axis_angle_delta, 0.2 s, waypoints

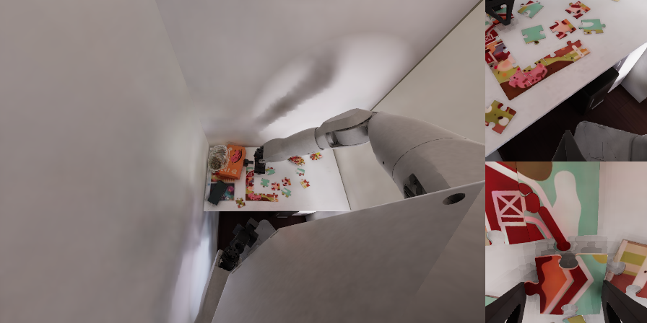R 435 -326 25, -2 0 -100, 72 -69 -1, 55. L 201 -66 181, 20 -75 -63, -97 -25 -1, 0. Base. Head -38 65. Camera 183 7 983, 34 -27 -90, -62 -79 0

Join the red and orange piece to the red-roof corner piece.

right position: 0.4 0.3 -0.3; rotation: 0.07 -0.49 0.87 2.0; gripper: 4.9
left position: 0.0 0.0 0.1; rotation: 0.98 0.21 0.04 0.3
base: 0.0 0.0 -0.1
head: 0.0 -0.2
